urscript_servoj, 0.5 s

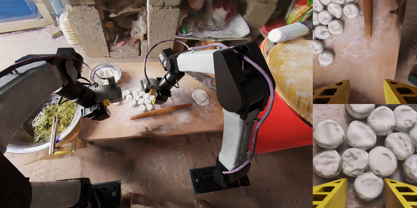R joints 17 121 80 -42 -29 -77, 362 -33 14, -5 49 -87, 99 10 0, 39. L joints -2 87 63 -62 24 79, 266 151 117, 5 -42 -91, -99 -13 1, 38. Camera 3 40 587, 49 -12 -86, -14 -99 6
servoj([0.3032, 2.1147, 1.3919, -0.7379, -0.5113, -1.3398]) # right
rq_move(150) # right
servoj([-0.0346, 1.5166, 1.0937, -1.0760, 0.4259, 1.3803]) # left
rq_move(153) # left

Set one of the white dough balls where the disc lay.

servoj([0.3049, 2.1217, 1.3954, -0.7299, -0.5047, -1.3362]) # right
rq_move(150) # left
